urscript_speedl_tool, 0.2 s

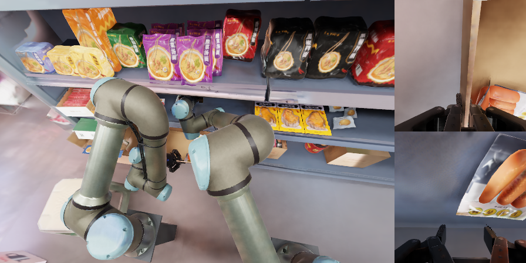R -82 704 692, 12 57 81, -99 0 15, 60. L -164 878 338, 55 81 20, 16 -34 93, 7. Camera 761, -7 85 53, 100 9 0

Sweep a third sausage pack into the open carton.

speedl(in_tool([-0.085, 0.106, 0.138, -0.04, -0.02, -0.02]), a=5) # right
rq_move(83) # right
speedl(in_tool([0.000, 0.000, 0.000, 0.00, 0.00, 0.00]), a=5) # left
rq_move(255) # left
